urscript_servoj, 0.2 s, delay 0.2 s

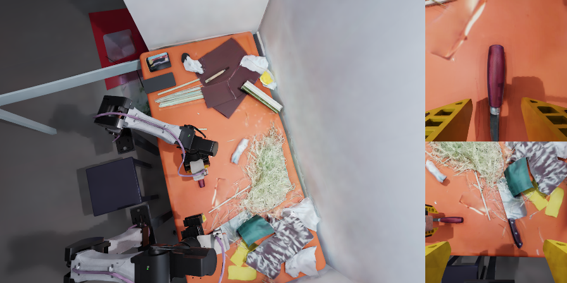R joints -12 78 97 -82 -6 -11, 280 -272 305, 46 1 -89, 1 -100 0, 94. L joints -31 109 72 -38 28 52, 296 -40 60, -5 -52 -85, -100 -3 7, 51. Camera 340 -128 1067, 5 18 -98, 96 -27 0
servoj([-0.2066, 1.3569, 1.6907, -1.4374, -0.1042, -0.1897]) # right
rq_move(0) # right
servoj([-0.5439, 1.9024, 1.2561, -0.6667, 0.4898, 0.9128]) # left
rq_move(118) # left

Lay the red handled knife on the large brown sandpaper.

servoj([-0.5991, 1.9147, 1.2074, -0.5110, 0.4917, 0.8887]) # left
rq_move(117) # left
